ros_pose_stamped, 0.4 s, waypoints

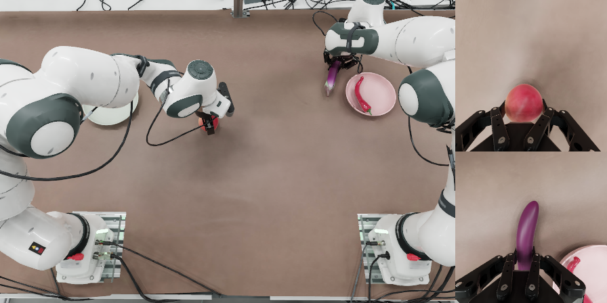R 668 -403 17, 0 0 -100, -37 -93 0, 34. L 418 123 31, 0 1 -100, -96 -28 0, 78. Camera -44 29 1042, 32 1 -95, 0 -100 -1
right_pose: {position: {x: 0.6684, y: -0.4028, z: 0.0168}, orientation: {x: 0.982, y: -0.187, z: 0.001, w: 0.001}}
right_gripper: {position: 0.0341}
left_pose: {position: {x: 0.4179, y: 0.1230, z: 0.0310}, orientation: {x: -0.799, y: 0.601, z: 0.002, w: 0.003}}
left_gripper: {position: 0.0780}

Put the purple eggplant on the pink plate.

right_pose: {position: {x: 0.6646, y: -0.4051, z: 0.0461}, orientation: {x: 0.982, y: -0.188, z: -0.001, w: 0.003}}
right_gripper: {position: 0.0000}
left_pose: {position: {x: 0.4186, y: 0.1261, z: 0.0575}, orientation: {x: -0.799, y: 0.602, z: 0.002, w: 0.002}}
left_gripper: {position: 0.0380}
